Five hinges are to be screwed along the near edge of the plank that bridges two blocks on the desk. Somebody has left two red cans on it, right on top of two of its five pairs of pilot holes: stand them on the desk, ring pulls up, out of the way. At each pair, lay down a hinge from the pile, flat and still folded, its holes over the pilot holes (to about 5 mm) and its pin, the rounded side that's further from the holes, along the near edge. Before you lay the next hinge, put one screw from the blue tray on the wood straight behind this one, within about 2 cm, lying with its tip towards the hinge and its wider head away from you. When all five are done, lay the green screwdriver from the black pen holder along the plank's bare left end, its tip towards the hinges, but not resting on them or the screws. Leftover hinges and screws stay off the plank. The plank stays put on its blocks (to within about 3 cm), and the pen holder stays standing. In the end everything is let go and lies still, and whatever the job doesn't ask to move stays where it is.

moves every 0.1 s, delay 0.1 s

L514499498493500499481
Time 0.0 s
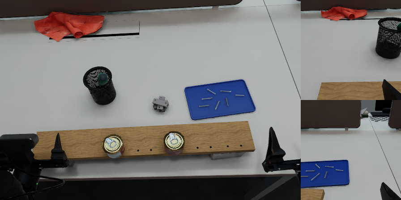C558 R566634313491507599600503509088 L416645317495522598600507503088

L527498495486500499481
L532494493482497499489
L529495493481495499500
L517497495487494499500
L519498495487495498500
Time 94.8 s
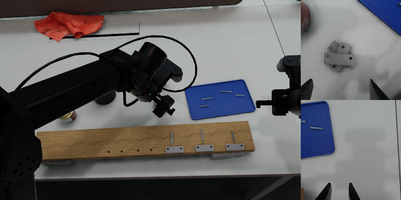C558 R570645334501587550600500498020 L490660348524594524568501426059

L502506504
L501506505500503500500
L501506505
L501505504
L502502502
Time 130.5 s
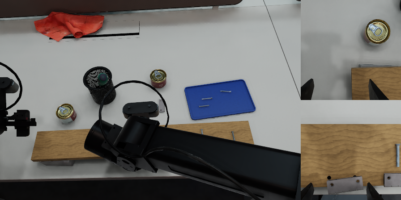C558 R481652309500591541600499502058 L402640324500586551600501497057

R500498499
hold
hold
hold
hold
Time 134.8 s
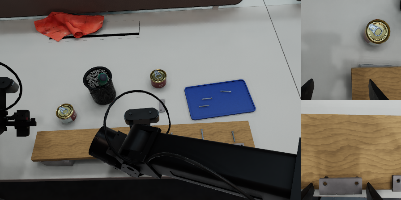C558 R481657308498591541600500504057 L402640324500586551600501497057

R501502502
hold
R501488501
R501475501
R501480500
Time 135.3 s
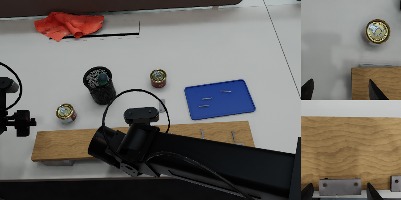C558 R481654308499591541600500504058 L402640324500586551600501497057

R502490499
R502498498
R501498499
R500498499
R500498499
R500498499
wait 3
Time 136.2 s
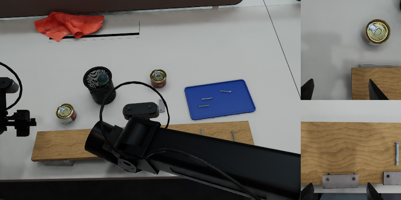C558 R481652308499591542600499503058 L402640324500586551600501497057

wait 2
R506491505499507502495
R511482510498514503495
R520485518497519503493
R526495522495521502493
R528505523494521502493
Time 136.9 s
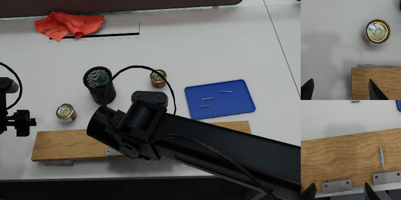C558 R487645315504592540598503483049 L402640324500586551600501497057

R526509522495521502493
R525511521495521503493
R525512522495521503493
R525512523495521503493
R525512522495521503493
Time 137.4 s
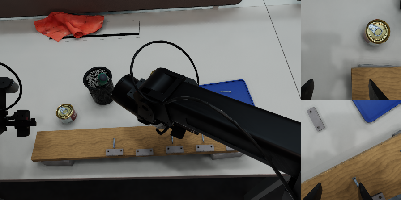C558 R499648327513594532587505451038 L402640324500586551600501497057

R524512521495521503493
R524512522495521503493
R525512522495521503493
R526512521495521503493
R525512521495521503493
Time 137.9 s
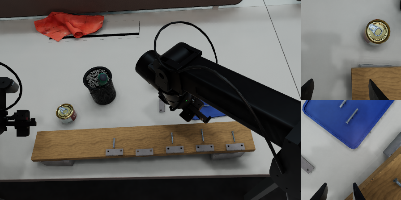C558 R511652339517596523565506424026 L402640324500586551600501497057

R524512521494521503493
R525513520494521503493
R525513519494521503495
R516510510495513502500
R512511508496512502500
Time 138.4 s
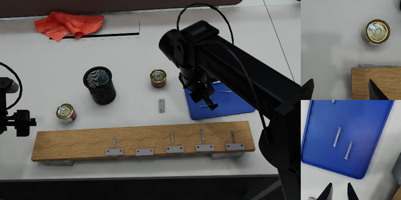C558 R522655350519597513538505408017 L402640324500586551600501497057

R511511508496512502500
R514513510496513502500
R511511505496508501500
R507511503497507501500
R502512501497506502500
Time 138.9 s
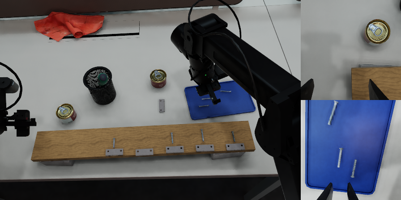C558 R526658354518598508524503403017 L402640324500586551600501497057

R503513502497507502500
R504512502497506501500
R503511501497505501500
R503511500497505501500
R504511500497506501500
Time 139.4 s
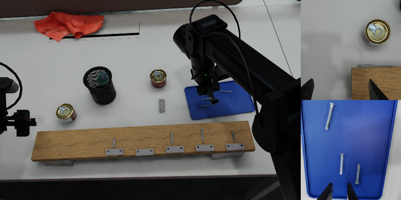C558 R527662356518598505516502401017 L402640324500586551600501497057

R503509500497505501500
R502507499498503501500
R501505498
R500505498
R500503498
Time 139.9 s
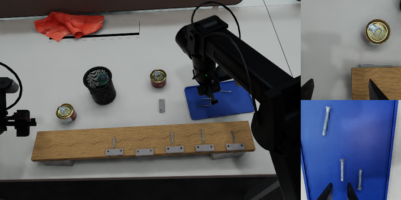C558 R528664357518598503511501401017 L402640324500586551600501497057

R500503498
R500503498
hold
hold
hold
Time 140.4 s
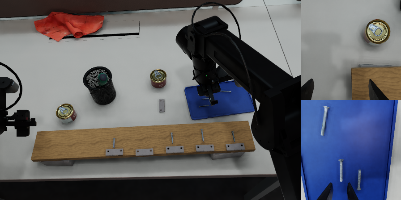C558 R528664356517599502511500401017 L402640324500586551600501497057

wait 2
R501510501
R501520502
R501516503
R500514503
R500515501
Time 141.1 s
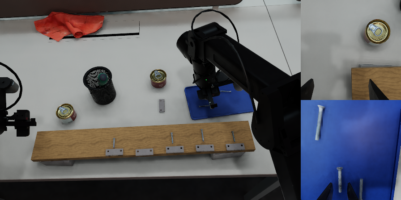C558 R529670357517599502510500401017 L402640324500586551600501497057

R500511501
R499505501500500500495
R499503501500500500495
R499502501499500500494
R500502500499500500495
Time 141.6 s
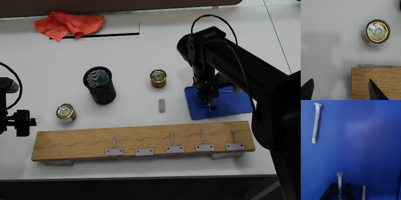C558 R528672357517599502510501401010 L402640324500586551600501497057

R500502499499500500495
R500502498499500500495
R500502498
R500502498
R500502498
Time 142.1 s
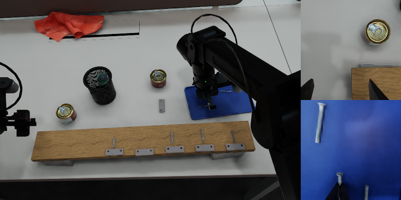C558 R528672357517599503510501401003 L402640324500586551600501497057

R500502498
R500489497499500500506
R500477497
R500478500
R500486504
R500493503
R499494505
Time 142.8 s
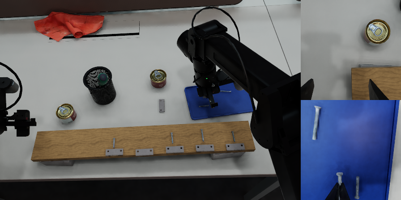C558 R529668355517599499510497401003 L402640324500586551600501497057

R499495505
R500495505
R500496504
R500496504
R500496503
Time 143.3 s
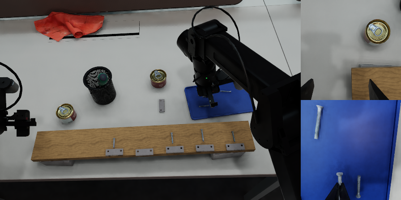C558 R528667356516599500510498401003 L402640324500586551600501497057

R501497502
R501498501
hold
hold
hold
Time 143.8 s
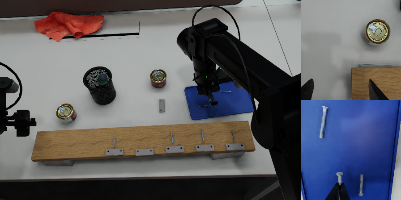C558 R528667357517599501510500401003 L402640324500586551600501497057

R498489498500492500500
R495477496500485500500
R488472490500479499500
R483474486500478499500
R479483482499477499500
R477489480499477499500
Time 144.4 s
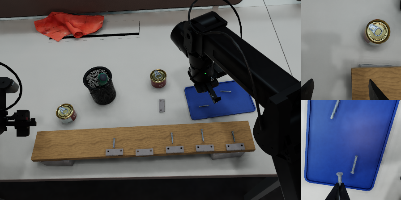C558 R522656352515599507537501407003 L402640324500586551600501497057

R476494480499478499500
R474495481500478500500
R474497481500478500500
R474497481500478500500
R473498481500478500500
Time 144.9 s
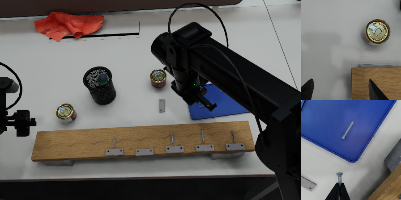C558 R511654341513599510566499425003 L402640324500586551600501497057

R473498481500477500500
R473498481500477500500
R473498481500478501500
R473498481500478501500
R472498480500478501500
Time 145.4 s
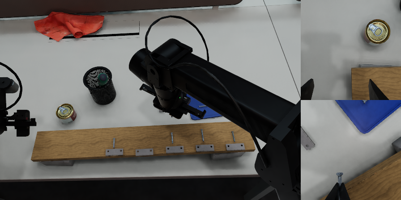C558 R500652332509599515588499452003 L402640324500586551600501497057

R472498479500478501500
R471499479500478501500
R471500479499478501500
R471501479499477501500
R472506479499478501500
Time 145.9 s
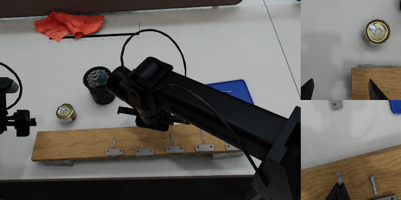C558 R488651322504598517599499484003 L402640324500586551600501497057

R474509481499479501500
R483509488499486501500
R491514495499493501500
R496519500
R497516500
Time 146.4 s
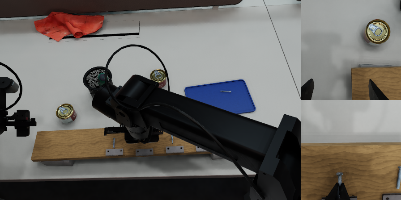C558 R482656317500598517600499503003 L402640324500586551600501497057

R496509501
R497505500
R498504500
R498504500
R498504499498500500518
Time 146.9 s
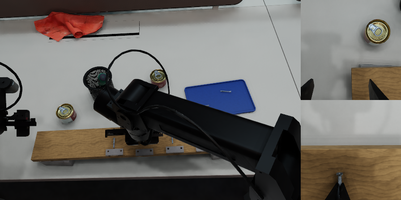C558 R481657317500598518600500503003 L402640324500586551600501497057

R498504499498500500518
R498503499499500500512
hold
hold
hold
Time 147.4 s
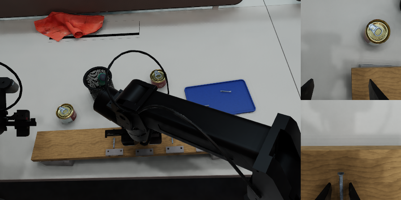C558 R481658317500599517600500503020 L402640324500586551600501497057

hold
R500488500
R500476499
R501479499
R502491498
R503499498
hold
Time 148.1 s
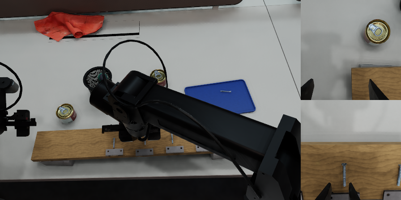C558 R481652317500599516600500503020 L402640324500586551600501497057

hold
R513498502501500500500 L513499502505499501500
R526497504503500500500 L525498504511498502500
R534494509505501501500 L533497506515497503500
R536493512507501501500 L532496508517495503500
R528495511506500500500 L523496508514495502500
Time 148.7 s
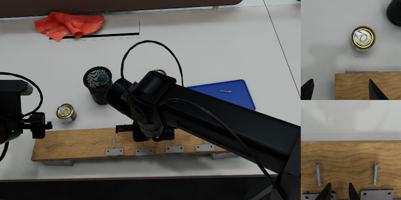C558 R492652318500598519600500502020 L414640326497578563600506497057

R528495510506499500500 L519496508513494502500
R532496510506500500500 L521496507513494503500
R538494511507501500500 L524496506514495503500
R538494513507501500540 L522495507514495502500
R537495512507500500540 L522495507514494502500
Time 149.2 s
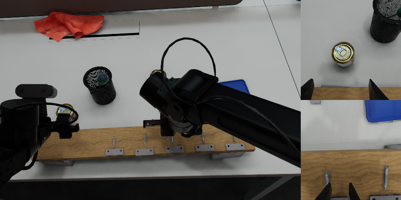C558 R508650321500597525600500501033 L426640328491564576599511502057

R538495512507500500527 L523495507514494502500
R524496508505499500508 L513496505510495502500
R524496509505499500500 L513495506511495502500
R529497509505499500500 L518496507512495502500
R538495510506501500500 L524497507514496502500
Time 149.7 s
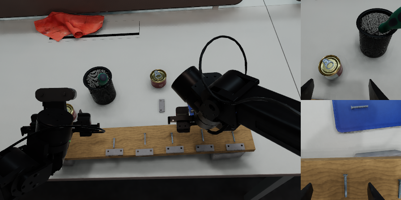C558 R523649324500595531600500500060 L436639331486550585599516507057

R524496508505500500500 L513495505510496501500
R522496507505499500500 L512494507511496501500
R529497508505499500500 L517495509512495502500
R538495510505500500500 L523496510514496503500
R524496508504500500500 L513495507510497501500
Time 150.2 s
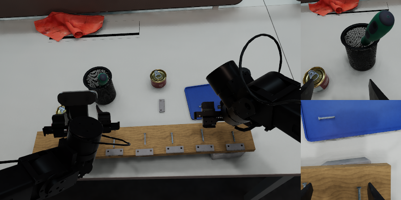C558 R538648327501593537600500498060 L446639334482535592598518513057

R522497507504499500500 L511495510510496501500
R528497507505499500500 L514496514512496503500
R537496509506500500500 L519497516514497503500
R523496508505499500500 L511493511511497501500
R522496508504498500500 L506493512510497501500
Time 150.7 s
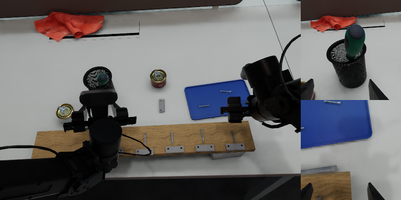C558 R551647330502591542600499497060 L453639340478519596596520518057

R526496508504499500500 L503495515509497502500
R530496508505500500500 L504497515509498502500
R522497507505499500500 L503496513508498501500
R517497507504498501500 L501496507505499500500
R514497506503498500500 L500496502
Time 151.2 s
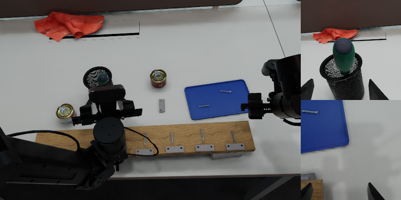C558 R563646332502589545600500497060 L455639346475508596595520523057

R512497506503499500500 L500498500
R509497505503499500500
R508498505503499500500
R507498504503499501500
R507498504
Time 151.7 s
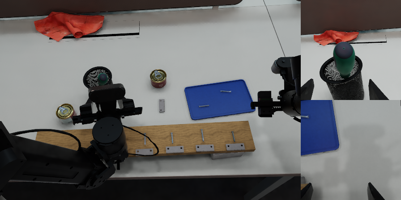C558 R568646333502588547600500497060 L455638346474507596595520524057

R507497504
R505497504
R503497504
R500497504
R500497504
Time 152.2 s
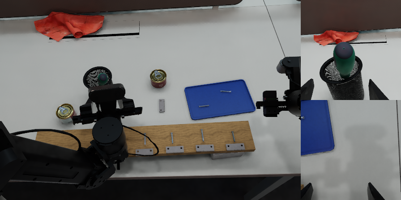C558 R570646333501588547600500497060 L455638346474507596595520524057

R500497504
R500497504
R500498503
R500499502
hold
hold
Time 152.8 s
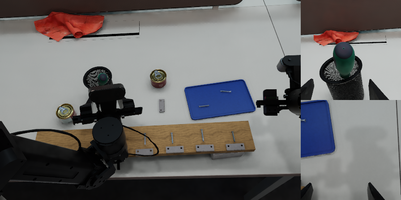C558 R570645334501587549600500498060 L455638346475507596595520524057

hold
L499500508
L498501514
L498501516
L498501513
L500501508
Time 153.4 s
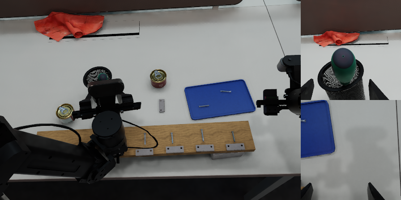C558 R570645334501587549600501498060 L453639351474507596595519524057

L500501507
L500501507
L499501508
L499501509
L498501509
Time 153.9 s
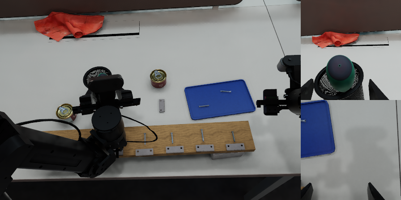C558 R570645334501587549600501498060 L453639354474507596595520524057

L499501507
L500501503500500500460
L501500501500500500460
L500499501500500500471
L500499501500500500491
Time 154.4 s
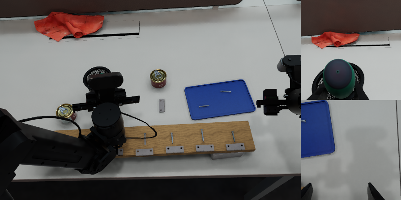C558 R570645334501587549600501498060 L453640356474508596595520524026

L500499501500500500491
L500499501500500500491
hold
hold
hold
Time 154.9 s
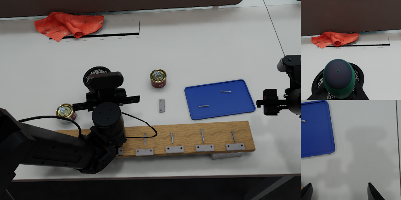C558 R570645334501587549600501498060 L453640356474508596595520524026

hold
L502486497
L503473494
L505459491
L505455489
L506449487
L506446486
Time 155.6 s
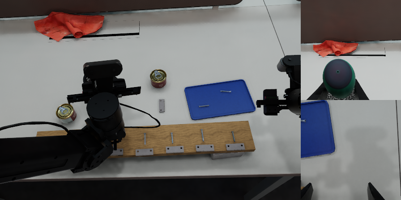C558 R570645334501587549600501498060 L456620352475507597596518523026

L503455487495497497490
L500467488492495493490
L495481487488492488490
L491488485487491486490
L485496483487490485490
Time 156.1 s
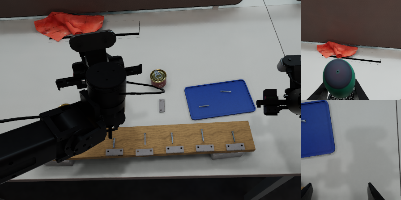C558 R570645334501587549600501498060 L457603347471521593596508528026

L480502481487490485490
L478508481488490484490
L479512483488490484490
L479514484488489484490
L479514485488489484490
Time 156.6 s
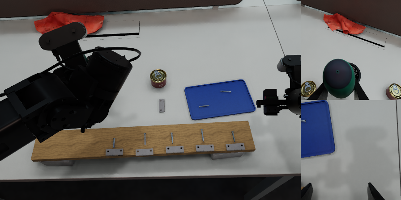C558 R570645334501587549600501498060 L449604340467546583591490541026

L480516486488490485490
L481515487489490485490
L481514487489490484490
L481513487489491484490
L482513486489491485490
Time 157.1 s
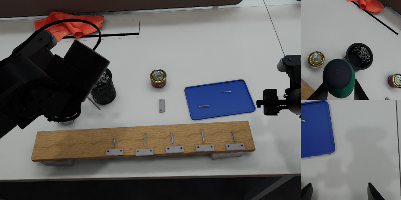C558 R570645334501587549600501498060 L441612334471568567579477557026

L482513486489491485490
L482514487488491485490
L482514487488491485490
L483515486488492486490
L483515485488492486490
